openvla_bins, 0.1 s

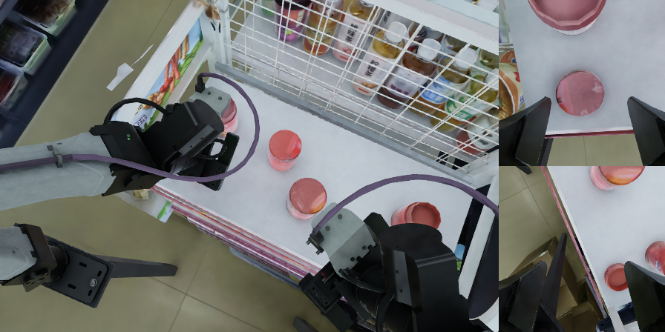R 145 154 555, -31 -19 93, 74 -67 11, 86. L -90 -13 704, 29 -19 94, 88 44 -18, 87. Camera 732, 0 -28 -96

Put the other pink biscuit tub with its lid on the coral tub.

128 128 130 126 129 128 255 128 128 128 128 128 128 255
